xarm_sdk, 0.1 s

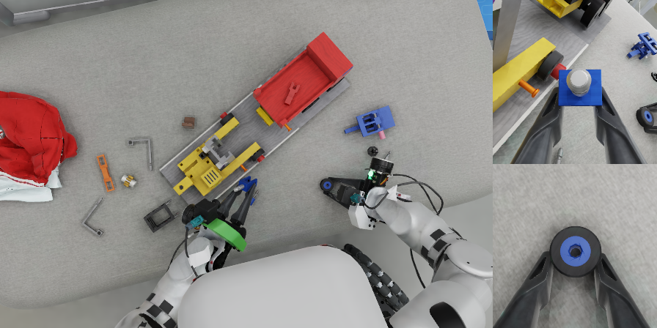R 213 -173 -10, 46 63 -63, 86 -49 14, 25. L 245 -7 69, 72 -67 -18, -54 -70 46, 19. Camera 204 9 1023, 9 -3 -100, -22 -97 1
right.set_servo_cartesian([213.4, -173.0, -10.1, 167.2, -49.6, 70.4])
right.set_gripper_position(512)
left.set_servo_cartesian([244.6, -7.1, 69.3, 111.2, -60.3, 28.5])
left.set_gripper_position(387)

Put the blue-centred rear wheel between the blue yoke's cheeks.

right.set_servo_cartesian([213.5, -173.1, 2.3, 167.2, -49.6, 70.4])
right.set_gripper_position(0)
left.set_servo_cartesian([244.5, -7.3, 69.5, 111.1, -60.4, 28.5])
left.set_gripper_position(0)
